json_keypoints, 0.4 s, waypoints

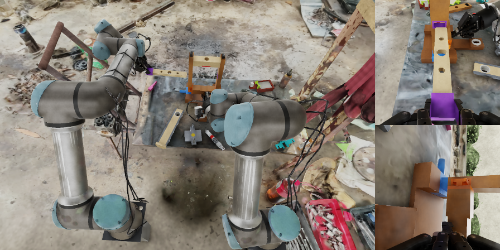R 688 -23 63, 90 23 -37, 37 7 93, 0. L 747 295 186, -1 -60 -80, -100 1 0, 36. Camera -135 47 1015, 54 1 -84, 6 -100 2
{"right": {"points": [579.8, -50.5, 107.7, 683.8, -23.7, 53.3, 691.4, -22.3, 72.2]}, "left": {"points": [748.0, 366.8, 282.2, 718.9, 295.3, 186.0, 775.4, 294.9, 185.8]}}

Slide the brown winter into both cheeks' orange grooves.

{"right": {"points": [575.1, -50.2, 106.4, 680.0, -23.9, 53.5, 687.2, -22.5, 72.1]}, "left": {"points": [747.6, 366.6, 282.4, 736.9, 295.1, 186.1, 757.2, 295.1, 186.0]}}
